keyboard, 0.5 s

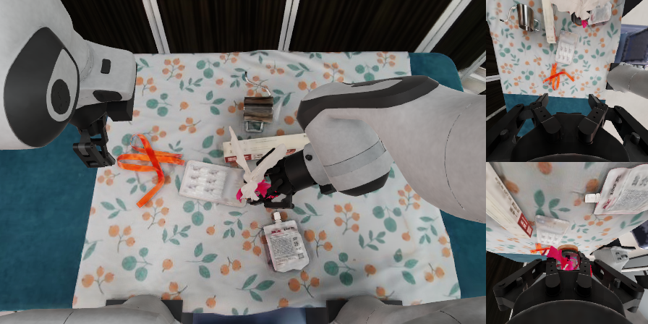R 35 712 216, -75 65 -13, 16 -2 -99, 40. L -219 523 252, 0 100 -2, 4 -2 -100, 85. Camera 827, 1 93 37, 100 -2 0

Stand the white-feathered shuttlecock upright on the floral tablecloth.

R> a37 f24 s34 x40
